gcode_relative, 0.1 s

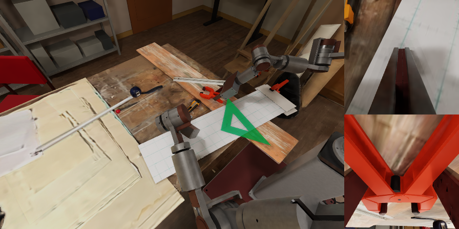R 569 -48 31, 46 22 -86, -42 91 1, 55. L 515 231 37, 11 -63 -77, -98 -18 0, 0. Camera 222 595 725, 46 -39 -79, -64 -76 0

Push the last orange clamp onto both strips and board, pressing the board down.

T1 G91 G1 X-0.2 Y-0.2 Z0.7 A0.0 B0.0 C0.0 S14.7
